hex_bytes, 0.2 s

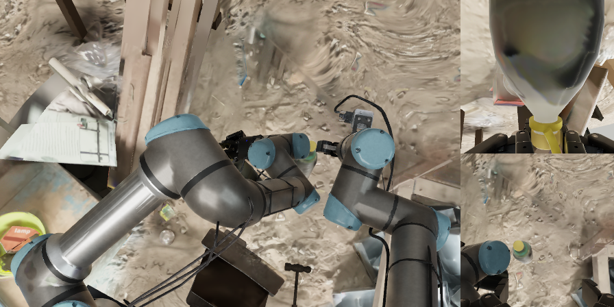R 283 1110 397, 7 95 30, 98 -1 -21, 87. L -48 1419 517, -79 59 17, -36 -22 -91, 33. Camera 1675, 0 94 34, 100 0 0

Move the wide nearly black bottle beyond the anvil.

8008008008008008000007CF7C672F8DF6857C2FEB
